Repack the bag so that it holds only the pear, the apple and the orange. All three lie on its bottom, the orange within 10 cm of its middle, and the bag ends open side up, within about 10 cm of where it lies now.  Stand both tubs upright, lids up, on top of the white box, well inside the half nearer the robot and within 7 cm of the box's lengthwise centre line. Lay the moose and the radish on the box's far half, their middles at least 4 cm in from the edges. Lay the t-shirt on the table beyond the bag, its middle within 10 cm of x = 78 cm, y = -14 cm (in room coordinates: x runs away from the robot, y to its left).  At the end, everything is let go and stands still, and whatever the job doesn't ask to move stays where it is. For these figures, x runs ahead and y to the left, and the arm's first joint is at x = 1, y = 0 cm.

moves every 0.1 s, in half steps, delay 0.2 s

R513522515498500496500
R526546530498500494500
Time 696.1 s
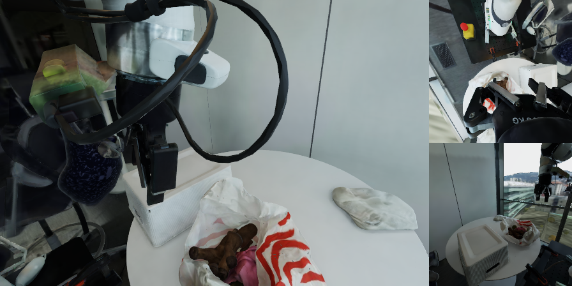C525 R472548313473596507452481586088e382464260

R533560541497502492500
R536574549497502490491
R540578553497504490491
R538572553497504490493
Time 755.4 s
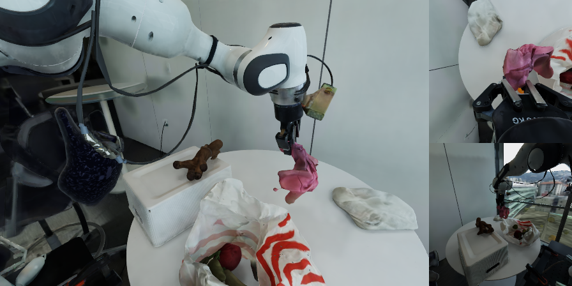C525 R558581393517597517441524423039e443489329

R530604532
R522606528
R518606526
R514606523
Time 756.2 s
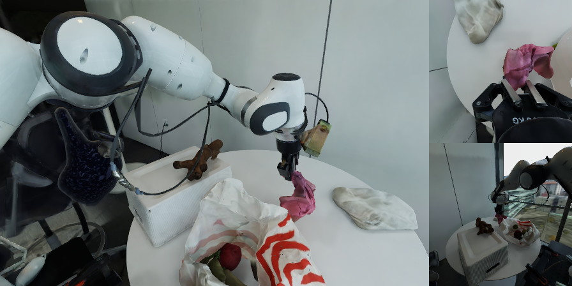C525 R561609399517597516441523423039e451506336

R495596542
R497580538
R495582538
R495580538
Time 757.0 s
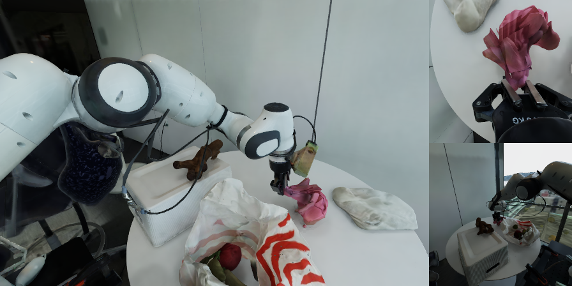C525 R558630406517597516443523421039e454519340

R500548522
R498546520
R501544518
R501542518
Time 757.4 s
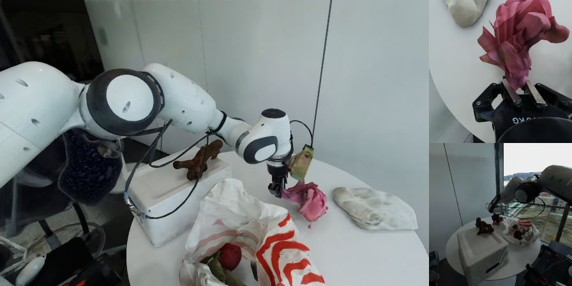C525 R557635408517597516443523421039e454523341

R501540518
R501540518
R501534516
R501528514
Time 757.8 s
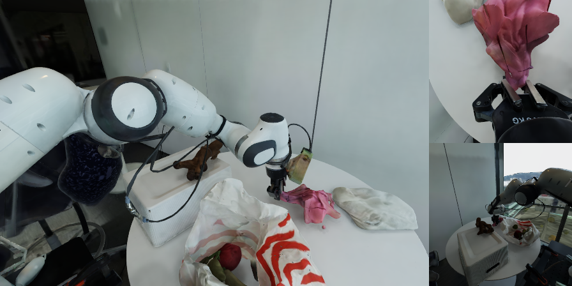C525 R556638409517597516443523421039e455526341

R503522512
R503518510502502498535
R503518510502502498535
R501516508500500498535
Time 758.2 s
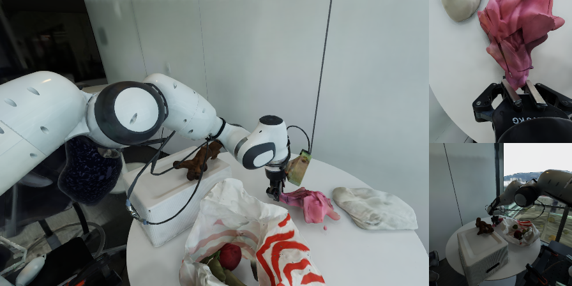C525 R556640410517597516443523421039e455528341

R502514504500500500527
R500508502500500500518
R500502500500500500509
hold
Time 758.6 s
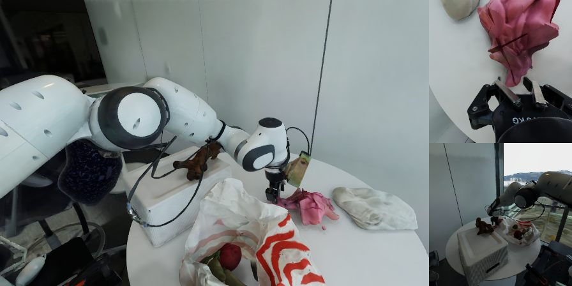C525 R556642411518597517442524422070e455529341

hold
hold
hold
hold
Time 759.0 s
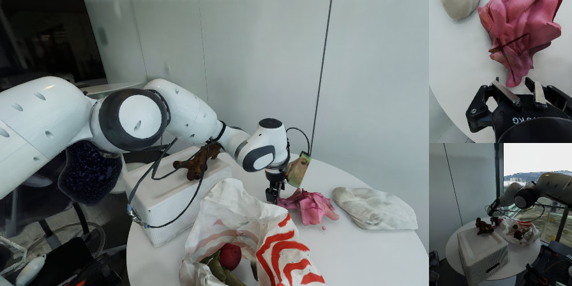C525 R557642411518597517442524422075e455530341

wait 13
R496460496500516502500
R493420493500532506500
R489386489499546508500
R481366484497552510500
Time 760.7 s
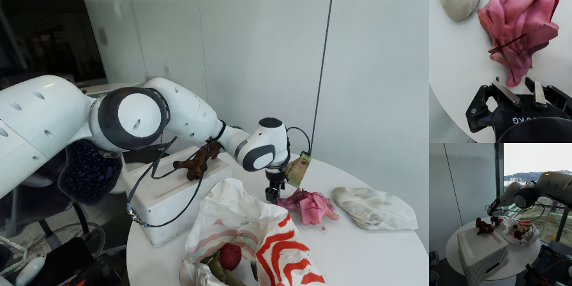C525 R557640411518597517439525424075e455528341

R476364480495556512500
R472368478495556512500
R468382469495556512500
R467394465497556512500
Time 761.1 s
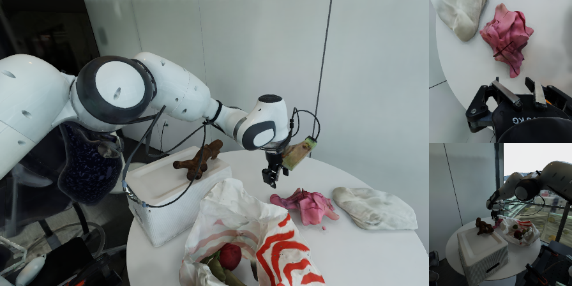C525 R557621411519597514422523443075e451517341

R459412455497558512500
R454424448497558512500
R445440437497558512500
R437452431497556512500
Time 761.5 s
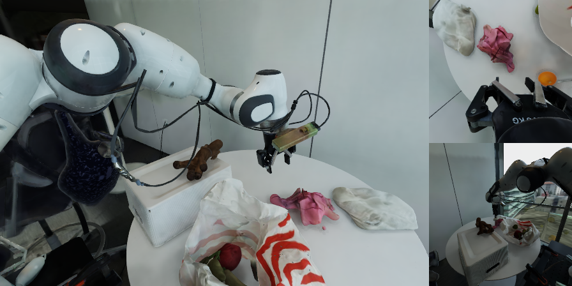C525 R554605407517598510407519467075e445506340

R432468422497554510500
R426480418497552510500
R439486433497542508500
R441492435498538506506
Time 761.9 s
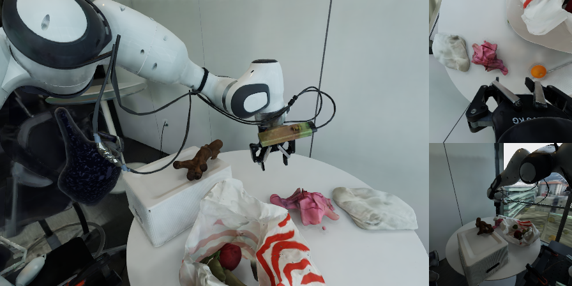C525 R546600398513599505401513495075e439496338

R445496433500540504506
R453496436500538500500
R451496434500538500500
R449496432502540500500
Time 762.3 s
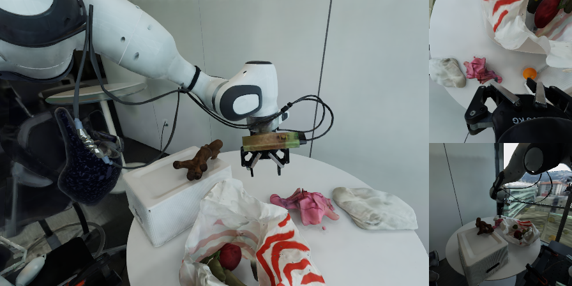C525 R537601387508600502401507515081e433489336

R455494438502538500500
R455492434502540498500
R455492432502540498500
R459490439502538498500
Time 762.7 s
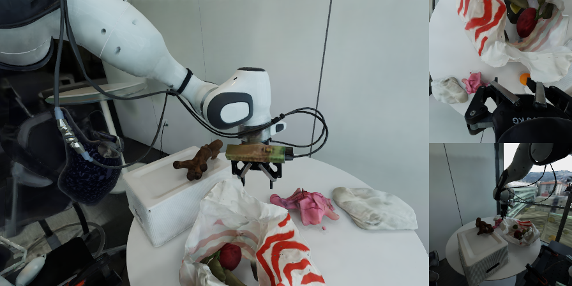C525 R528604377505600500406504533081e428483332

R459490437502540498505
R461490439502540498505
R466488443502538498500
R483484463504528496500
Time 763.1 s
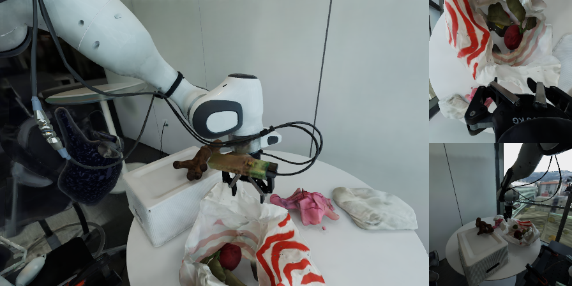C525 R519606366502600498414502550084e425478328

R490482469504524496500
R498480474504522494500
R500480476502520494500
R504480478502518494500
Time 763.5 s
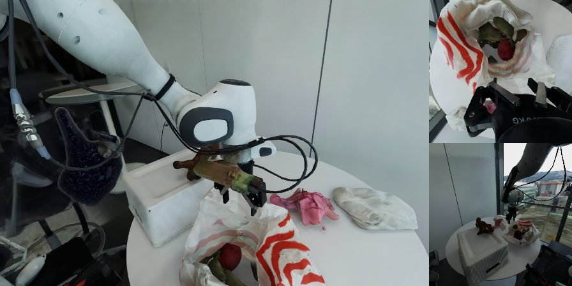C525 R512607359499600499421500561086e422474323

R509480485502516494500
R513480487502516494500
R517480489503514492500
R519478489501514492500
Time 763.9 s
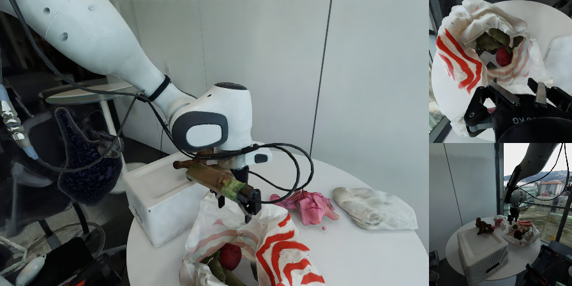C525 R508608355497600499426499567086e421472321

R519478491501512492500
R522478496503512492500
R526478500503508492500
R530476502503508492500
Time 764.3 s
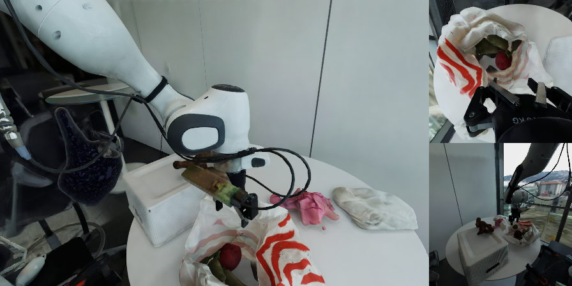C525 R506609352497600499429499570086e420471319

R534476505503506492500
R534476505503506492500
R534476505501506492500
R530480506501504492500
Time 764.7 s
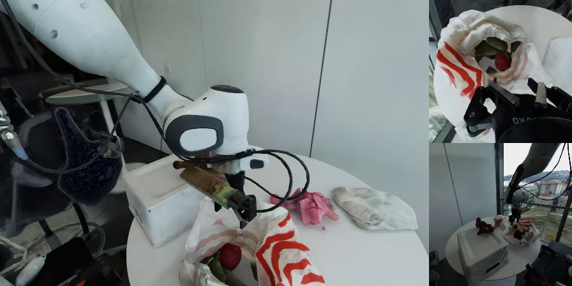C525 R506608352497600499430498571086e420470318

R523484508
R513492507
R508498503
hold
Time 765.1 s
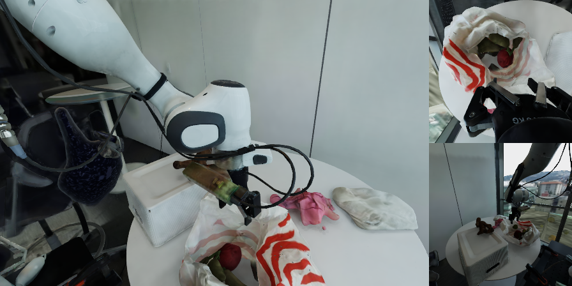C525 R509606352500600500431500573086e420470318

R502502498
R502504498
R502504498
hold
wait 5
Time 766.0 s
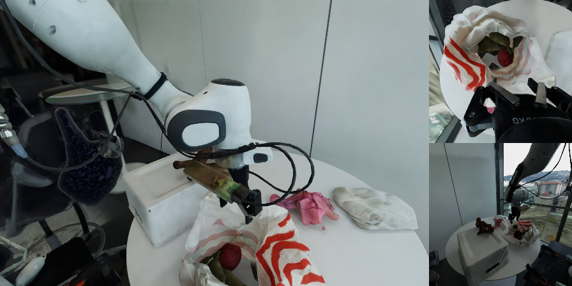C525 R509606353500600500431501573086e420470318

hold
hold
hold
R491526491
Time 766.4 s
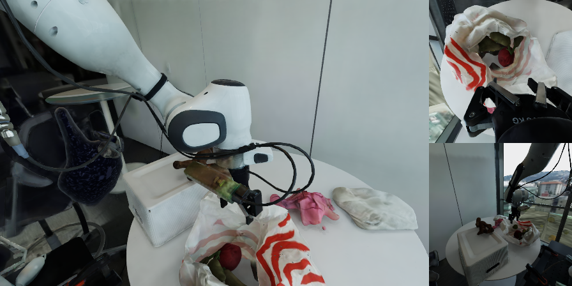C525 R510606352501600499431501573086e420471319

R483554481
R478574472
R475590464
R473594460
R475590462
R478588468
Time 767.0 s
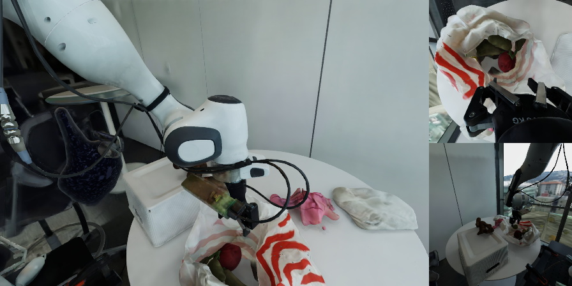C525 R507615349500600498432502573086e422473322

R484582475
R489572481
R493562485
R499552492
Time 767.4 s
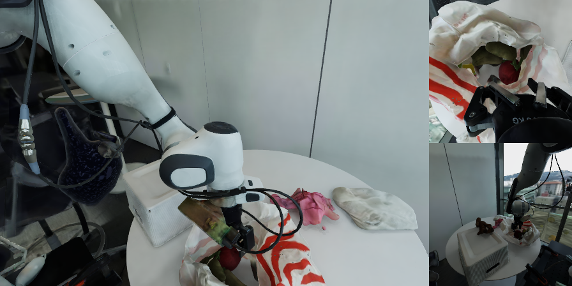C525 R504628345500600498432502573086e426478328

R502542498
R506532502
R506526502
R506518502
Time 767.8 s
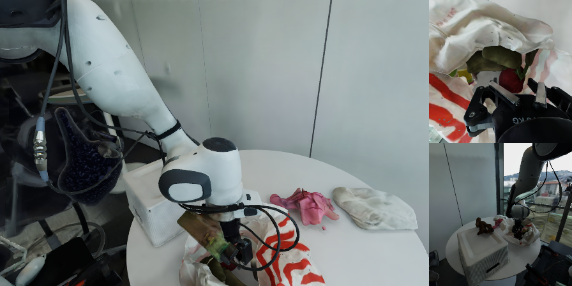C525 R502636343500600497432502573086e429482331

R506518502
R506518502
R506520502
R504520500
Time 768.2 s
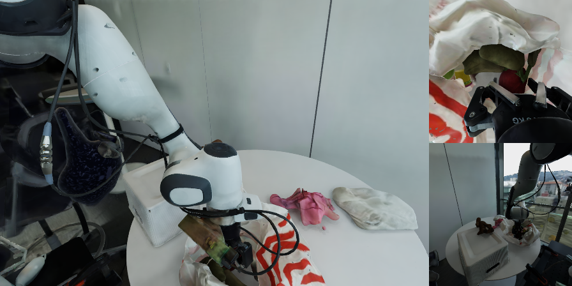C525 R503639343500600498432502573086e431484332

R504514500
R504510500
R504504502
R504502502
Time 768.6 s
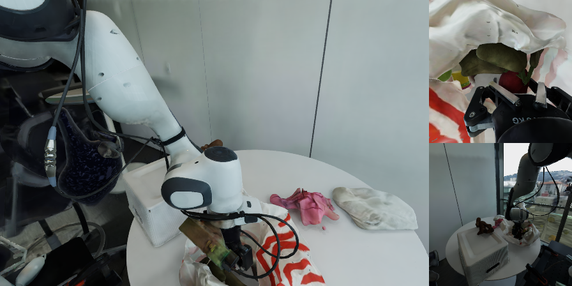C525 R503641343500600497432502573086e432486333

R504502502
R504502502
R504502500504498500460
R502500500502498500460
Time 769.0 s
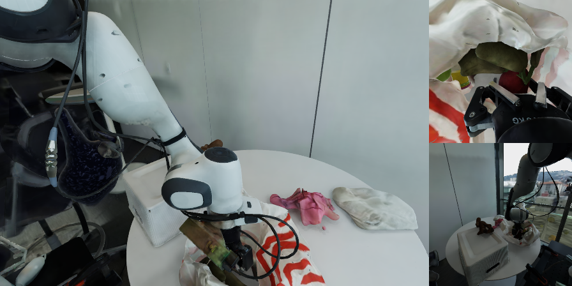C525 R503641344500600498432501573086e433486333

R502500500502500500460
R498500502502500500460
R494500502500500500460
R494500502500500500460
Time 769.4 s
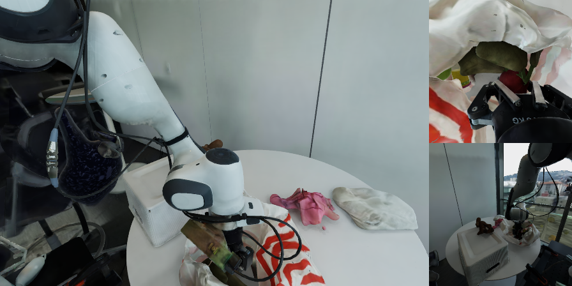C525 R504641343500600500431501573067e434486332

R494500502500500500460
R494500502
R494500500
R494500500
R494500500
R494500500
R494500500
R494500500
R494500500
R494500500
R494500500
R494500500
R494500500
R495474510
R496448520
R496420530
R493398536
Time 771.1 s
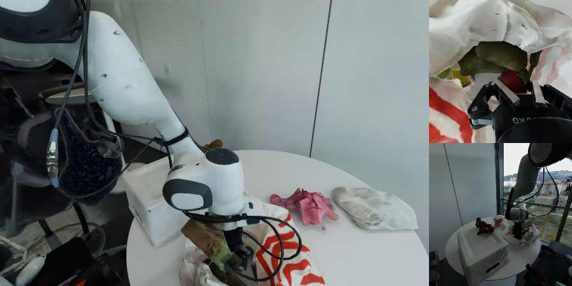C525 R504641344501600500431501572067e433485332

R479374540500504506490
R467358539499504508490
R455348537499504508490
R447346534499504508490
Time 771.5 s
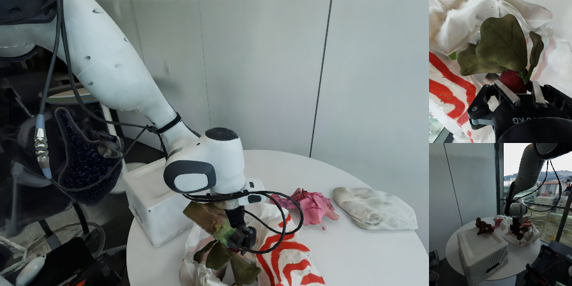C525 R507628350504600500430503571067e427480329

R439348529501506508490
R438352527501506510490
R438354525501506510490
R440356525499506510490
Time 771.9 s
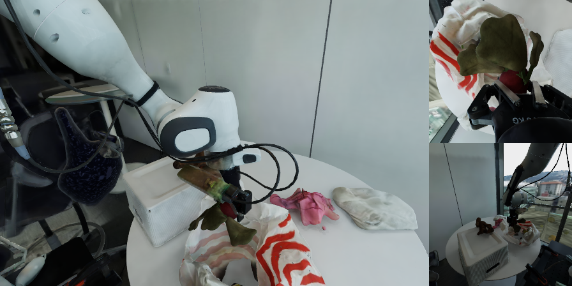C525 R506606358505600500429504571067e419469317

R451398512499506510490
R464438499499506508490
R475474484498506506490
R482494478494506506490
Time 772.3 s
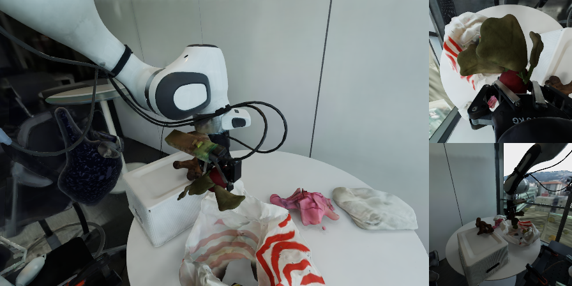C525 R500588365503600502429501571067e417462300

R482502478492506505490
R481504480492504505490
R485502485494504504490
R491500491
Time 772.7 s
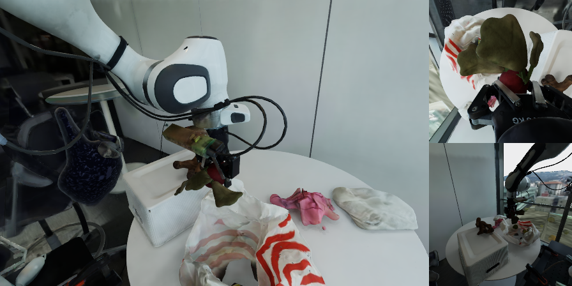C525 R499586364501600502430499572066e418462296

R494498496
R498496498
hold
hold
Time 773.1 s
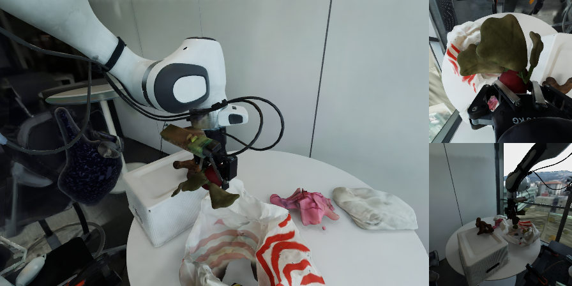C525 R498586362500600499431500573066e418461295

hold
hold
hold
hold
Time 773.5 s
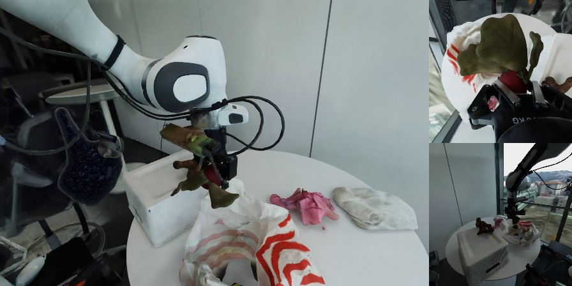C525 R497585362500600500432500573066e418461294

R486498527500516500490
R472494552500532500490
R474492552500528500490
R469488566500534500490
R468486574498542502490
R479488561498534502490
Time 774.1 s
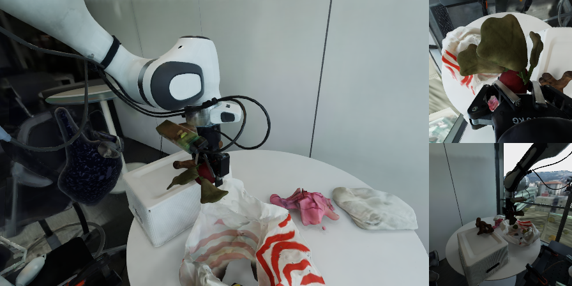C525 R493585367500600500440500580066e417461295

R477490568498538502490
R474494576498544502490
R479498563498536502490
R476496570498538502490
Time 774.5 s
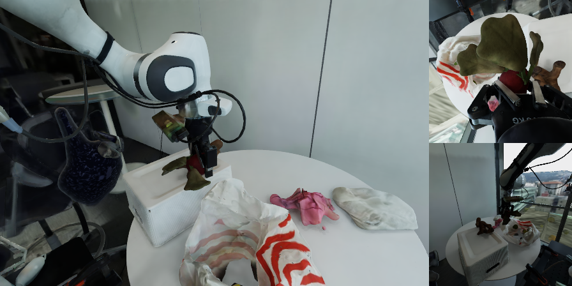C525 R488582376499600501456499590066e416462297

R472496576498544502490
R479498565498536502490
R476498572498538502490
R474500580498544502490
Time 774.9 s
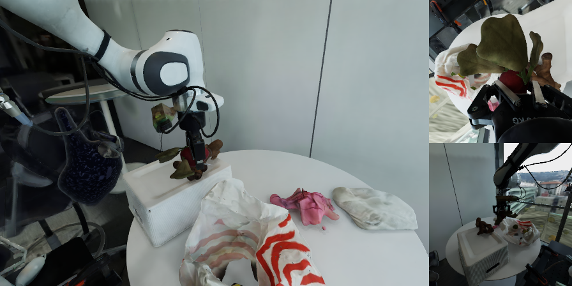C525 R483581385499600501474498597066e414462302

R481502567498536502490
R478504574496538502490
R477504582498544504490
R484506569498536502490
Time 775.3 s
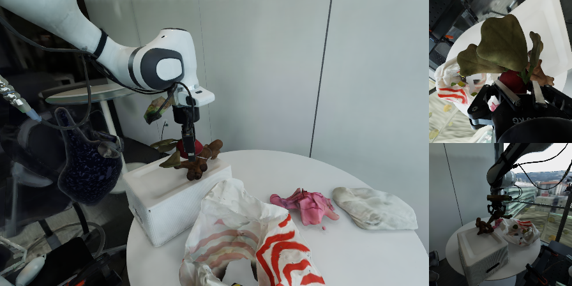C525 R479579393498600502493498600066e412464307

R482508579498538502490
R479510587498544502490
R484510573498534504490
R484514581498538504490
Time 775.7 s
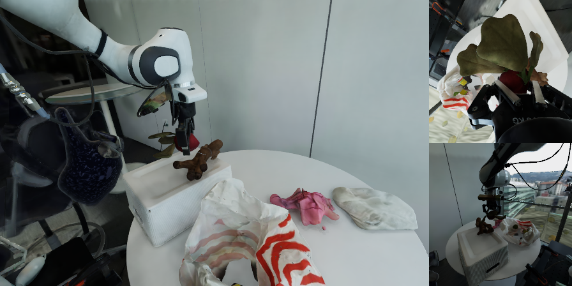C525 R475578402498600502513498599066e409466313

R483516589498542504490
R488516575498534502490
R487518583498536502490
R487522591498542504490
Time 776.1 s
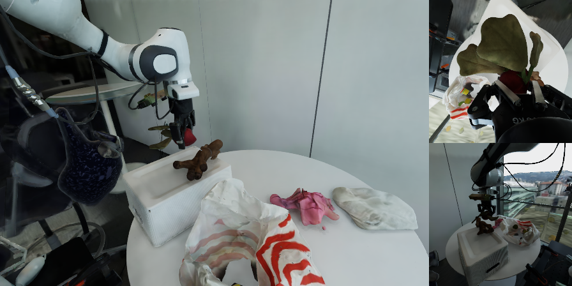C525 R472577412498600503532498595066e407469320

R490520577498534504490
R491524586498538504490
R491526594498542504490
R494526580500534506490
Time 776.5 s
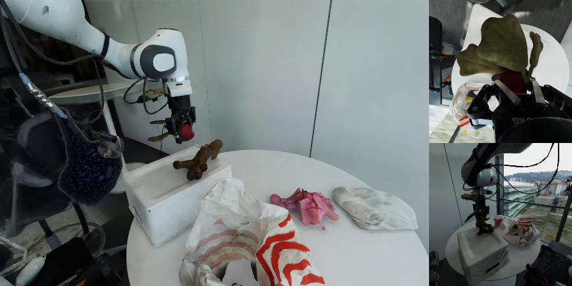C525 R470577422498600503549498587066e404473327

R493530586500538506490
R491534594500544506490
R495556594500542506490
R497580592500534506490
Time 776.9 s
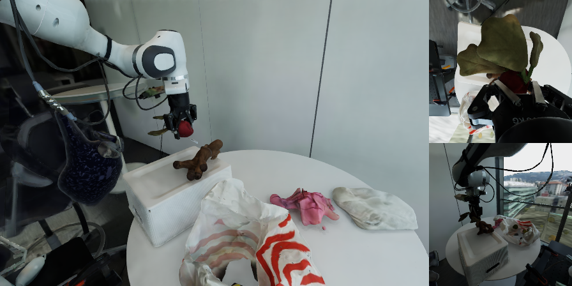C525 R468577432499600504565498576066e403479334

R500582572500524506490
R506598553498514506490
R507608537500508506490
R508610531502504506490
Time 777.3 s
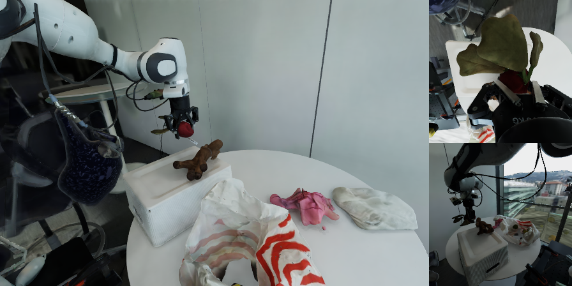C525 R467583442499600504577498564066e403487342

R508592529504502506490
R508584529506500504490
R504576526506500504490
R502572526506500504490
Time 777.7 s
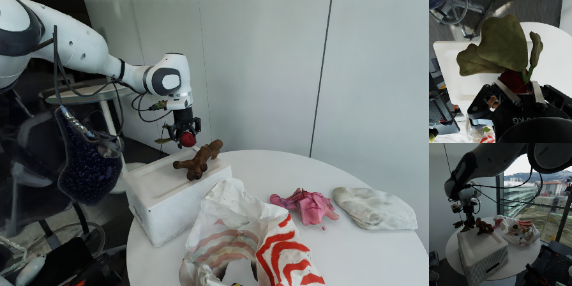C525 R468595443498600501578500562066e404493347

R502568524506498504490
R502562524506498504490
R502556522508498505490
R502552522508498505490
